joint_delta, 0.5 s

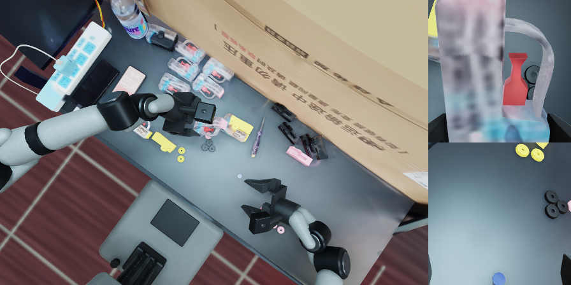R joints -45 43 -59 -63 18 -54 -66, 422 -113 106, -22 80 -56, 79 48 37, 73. L joints -30 43 -33 -107 13 47 -54, 497 102 110, 14 -56 -81, -92 -37 10, 55. Camera 441 -2 834, 6 6 -100, 59 -81 -1

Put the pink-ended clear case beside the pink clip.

R603471525491814621428502 L691518621507622134432489
